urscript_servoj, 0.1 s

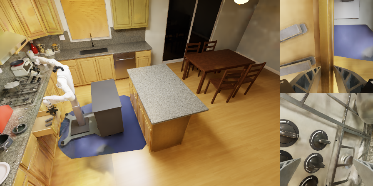R joints 15 -38 -30 -25 24 -48 55, 610 -524 142, 56 21 -80, 77 22 59, 85. L joints 156 -29 -140 -127 19 12 -83, 196 401 -74, 0 0 -100, -100 -1 0, 18. Camera -608 2021 1444, -22 -74 -64, -96 28 0
servoj([0.2621, -0.6627, -0.5199, -0.4290, 0.4121, -0.8319, 0.9659]) # right
rq_move(0) # right
servoj([2.7164, -0.5079, -2.4427, -2.2188, 0.3288, 0.2166, -1.4439]) # left
rq_move(201) # left

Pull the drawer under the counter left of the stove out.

servoj([2.7528, -0.5801, -2.4771, -2.2644, 0.3522, 0.1894, -1.4594]) # left
rq_move(123) # left
